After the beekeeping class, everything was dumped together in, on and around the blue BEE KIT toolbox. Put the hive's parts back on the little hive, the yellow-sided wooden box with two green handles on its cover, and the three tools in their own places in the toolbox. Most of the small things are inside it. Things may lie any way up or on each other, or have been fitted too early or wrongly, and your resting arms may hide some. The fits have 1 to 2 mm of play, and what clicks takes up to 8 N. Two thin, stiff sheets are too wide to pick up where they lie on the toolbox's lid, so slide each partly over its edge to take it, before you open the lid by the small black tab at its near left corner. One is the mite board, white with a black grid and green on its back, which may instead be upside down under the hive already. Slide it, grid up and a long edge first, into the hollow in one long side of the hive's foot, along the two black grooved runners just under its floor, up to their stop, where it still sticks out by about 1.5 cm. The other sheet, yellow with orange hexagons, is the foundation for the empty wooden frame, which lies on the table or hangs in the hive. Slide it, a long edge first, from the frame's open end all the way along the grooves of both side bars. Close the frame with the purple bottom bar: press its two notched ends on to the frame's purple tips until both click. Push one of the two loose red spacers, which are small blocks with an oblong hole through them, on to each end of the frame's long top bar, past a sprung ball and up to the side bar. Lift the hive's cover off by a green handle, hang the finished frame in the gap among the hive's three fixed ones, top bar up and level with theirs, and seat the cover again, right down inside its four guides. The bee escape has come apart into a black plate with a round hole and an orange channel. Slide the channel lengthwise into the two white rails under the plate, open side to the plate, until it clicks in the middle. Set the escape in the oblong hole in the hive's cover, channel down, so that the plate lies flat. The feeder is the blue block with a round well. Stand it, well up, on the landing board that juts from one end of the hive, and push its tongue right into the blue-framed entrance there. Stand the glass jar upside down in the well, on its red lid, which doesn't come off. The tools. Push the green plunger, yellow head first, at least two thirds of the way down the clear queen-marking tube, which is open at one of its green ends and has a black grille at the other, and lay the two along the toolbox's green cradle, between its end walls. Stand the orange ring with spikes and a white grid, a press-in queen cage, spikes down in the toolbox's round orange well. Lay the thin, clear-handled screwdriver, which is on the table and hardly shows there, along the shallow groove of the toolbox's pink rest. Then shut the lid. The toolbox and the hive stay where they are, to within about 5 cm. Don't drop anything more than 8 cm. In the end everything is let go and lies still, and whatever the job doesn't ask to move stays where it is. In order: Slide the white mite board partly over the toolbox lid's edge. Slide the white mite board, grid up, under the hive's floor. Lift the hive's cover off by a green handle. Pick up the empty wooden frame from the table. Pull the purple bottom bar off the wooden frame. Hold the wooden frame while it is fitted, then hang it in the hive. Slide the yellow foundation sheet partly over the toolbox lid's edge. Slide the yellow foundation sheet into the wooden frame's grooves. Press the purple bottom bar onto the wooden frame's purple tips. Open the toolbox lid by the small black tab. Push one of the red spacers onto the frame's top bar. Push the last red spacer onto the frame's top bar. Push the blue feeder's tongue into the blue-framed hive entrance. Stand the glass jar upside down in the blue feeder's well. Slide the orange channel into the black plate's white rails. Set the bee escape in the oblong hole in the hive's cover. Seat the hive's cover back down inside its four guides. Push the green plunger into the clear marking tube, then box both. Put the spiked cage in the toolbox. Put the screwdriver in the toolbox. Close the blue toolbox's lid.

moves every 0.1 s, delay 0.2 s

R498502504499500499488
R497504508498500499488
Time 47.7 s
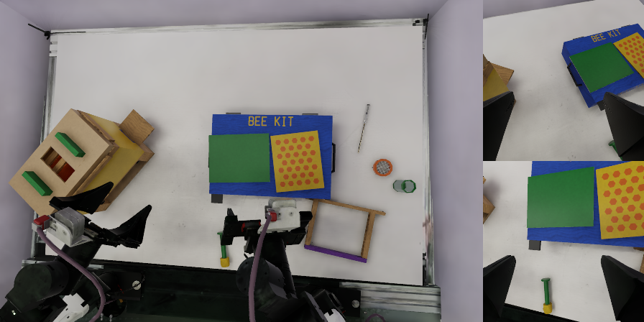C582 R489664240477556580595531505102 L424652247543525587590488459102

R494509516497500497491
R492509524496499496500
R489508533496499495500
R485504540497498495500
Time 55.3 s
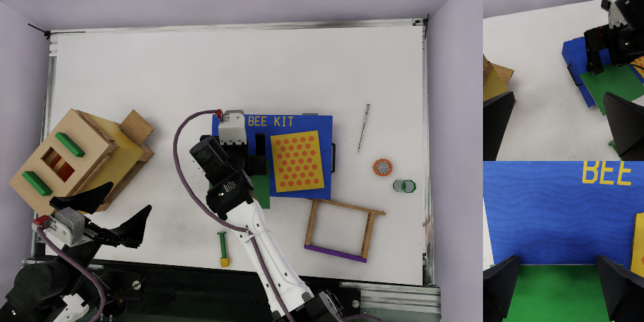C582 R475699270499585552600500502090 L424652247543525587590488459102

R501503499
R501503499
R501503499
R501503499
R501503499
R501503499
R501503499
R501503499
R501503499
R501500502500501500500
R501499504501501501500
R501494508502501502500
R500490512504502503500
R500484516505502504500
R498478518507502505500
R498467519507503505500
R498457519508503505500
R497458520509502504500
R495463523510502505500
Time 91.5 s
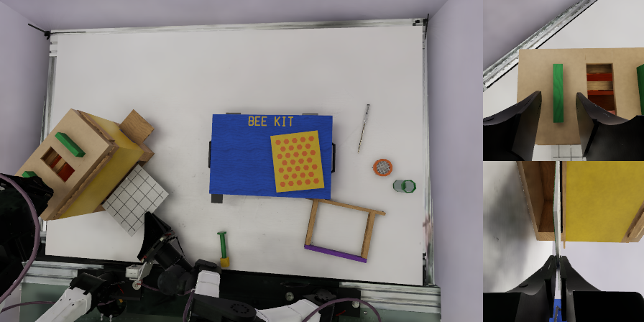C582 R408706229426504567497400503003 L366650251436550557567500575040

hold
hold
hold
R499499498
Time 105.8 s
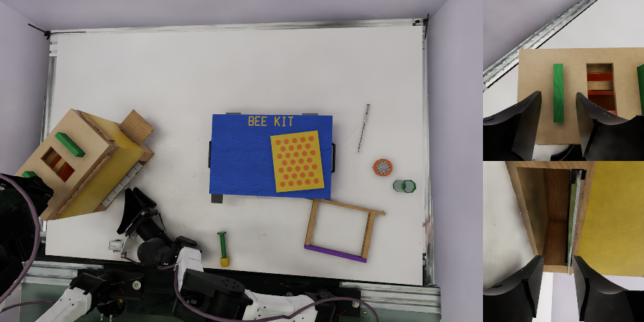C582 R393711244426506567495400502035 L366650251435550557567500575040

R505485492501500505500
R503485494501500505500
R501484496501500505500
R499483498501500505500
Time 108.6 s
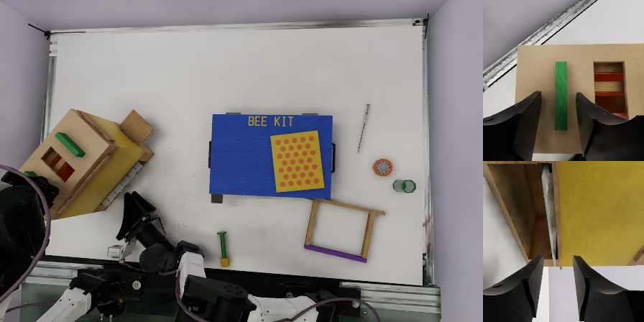C582 R395705242426500568500400500035 L364656251434551555566503575040

R500504500 L502503504502502498500
R500504500 L502501504502502498500
R500504500 L502499503502502499500
R500503500 L502499502
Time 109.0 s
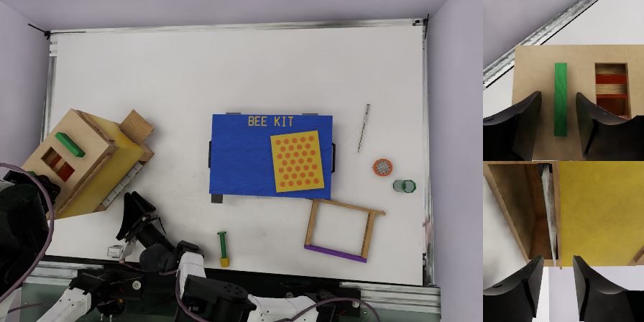C582 R395705242426500568500400500035 L364658252434551555565502576040

L502499502
L502499502
L502499502
L502500501
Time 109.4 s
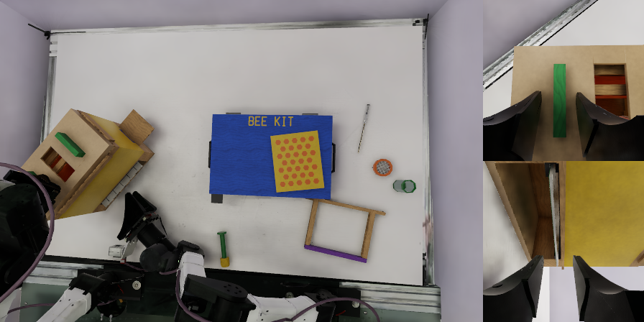C582 R395706242426501568499400501035 L364658252434550556566502575040

hold
hold
hold
hold
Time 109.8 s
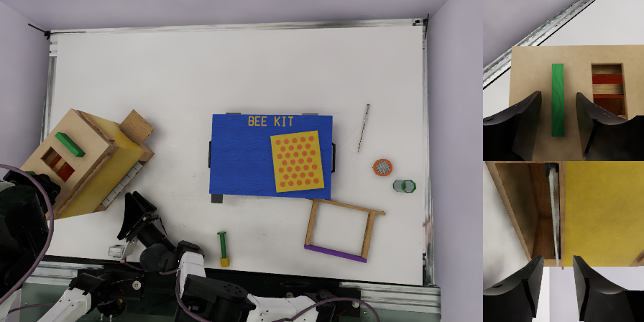C582 R395706242426501568499400501035 L364658253435550557566501575040

L500500500500500500460
L500500500500500500460
L500496500500500500473
L500493500500499500489
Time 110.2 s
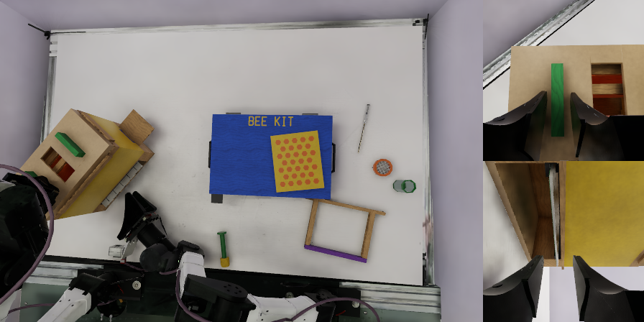C582 R395706242426501568499400501035 L364658253435550557567500575020

L500485499500499500489
L500478499500499500489
L500468500
L500461500
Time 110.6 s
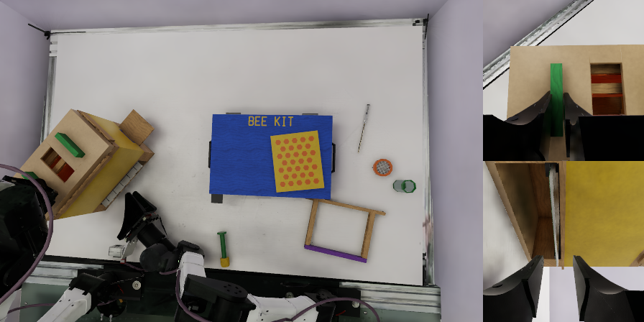C582 R395706242426501568499400501035 L364657252436551557567501574012

L500469501
L499482500
L499493499
L499496499
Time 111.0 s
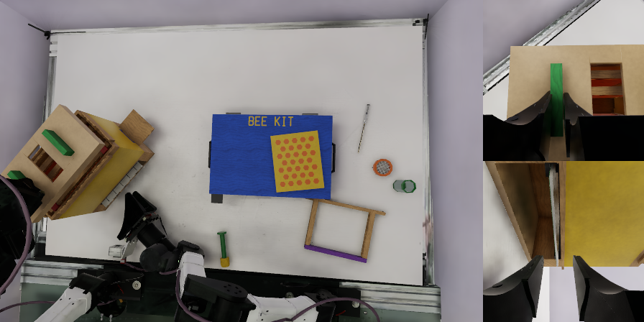C582 R395706242426501568499400501035 L365648253436551558567500574012

L499495501
L500494502
L500494503
L500494503
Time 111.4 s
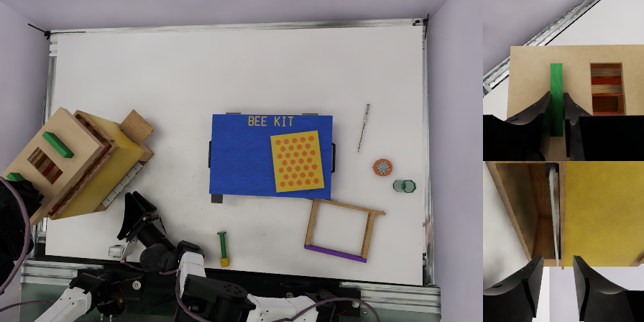C582 R395706242426501568499400501035 L364648252435551556567502574012

L499495502
L499497501
hold
hold
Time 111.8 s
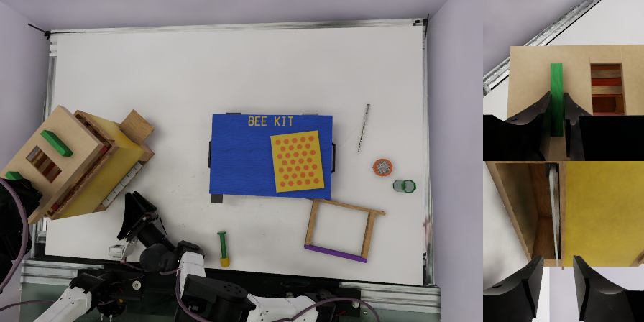C582 R395706242426501568499400501035 L364647252436551557567501574012

hold
R502494500499502501494
R505489501498503503494
R511480500496505504500
R516470499495506506500
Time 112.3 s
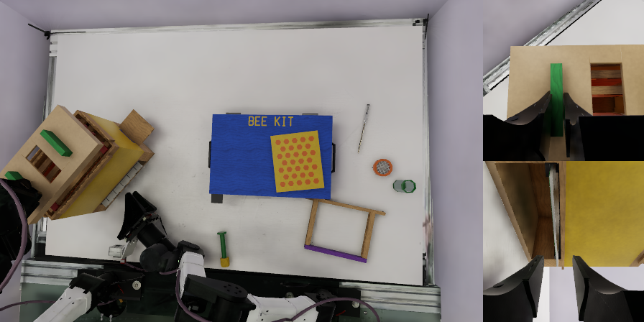C582 R395706242426501568499400501032 L364647252436551557567501574012

R523457499493509508500
R526442499492510511500
R524444500492510512500
R526448500491510511500
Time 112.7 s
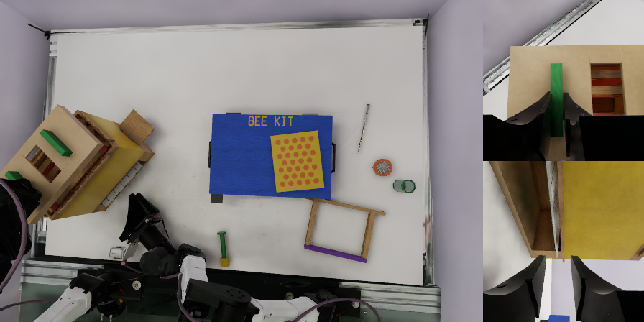C582 R399703241429504570499400504029 L364647252436551557567501575012

R528455500490510510500
R531460499489511508500
R533456499489512508500
R534453499489512509500
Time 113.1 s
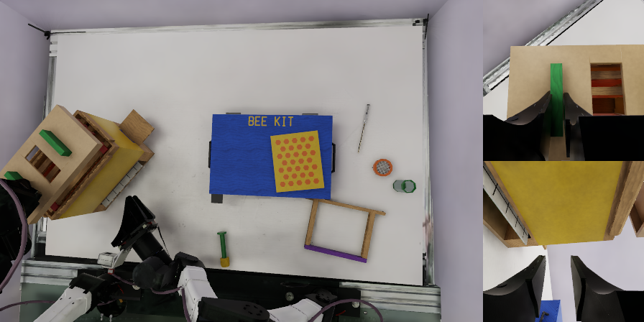C582 R404688240434502575509401510029 L364647252435551557566501575012

R536455499489512509500
R529470499491510506500
R533477498489512507500
R538483497487513507500
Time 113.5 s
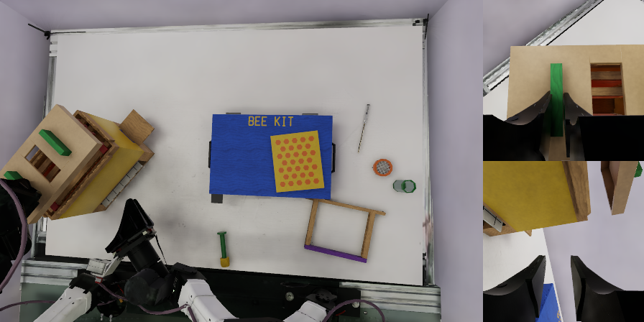C582 R412674240441502581519403516029 L364646253435550557566501575012

R535486497488512507500
R543488497487514510500
R548496497485517512500
R553512496483519512500
